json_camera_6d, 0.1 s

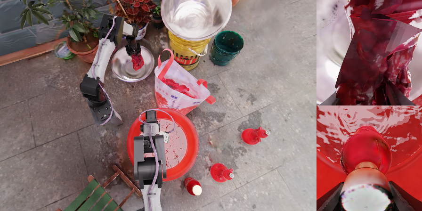R -33 181 933, -1 34 94, -24 91 -33, 45. L -176 -377 1179, 1 30 95, 97 -24 7, 36. Camera 1167, 0 -32 -95
{"right": {"position": [-0.033, 0.181, 0.933], "rotation": [0.971, 0.226, -0.072, -0.237, 0.914, -0.329], "gripper": 0.045}, "left": {"position": [-0.176, -0.377, 1.179], "rotation": [-0.248, -0.922, 0.296, 0.969, -0.239, 0.068], "gripper": 0.036}}

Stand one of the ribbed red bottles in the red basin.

{"right": {"position": [-0.035, 0.175, 0.934], "rotation": [0.971, 0.225, -0.078, -0.238, 0.920, -0.312], "gripper": 0.000}, "left": {"position": [-0.191, -0.353, 1.217], "rotation": [-0.242, -0.915, 0.322, 0.970, -0.228, 0.080], "gripper": 0.000}}
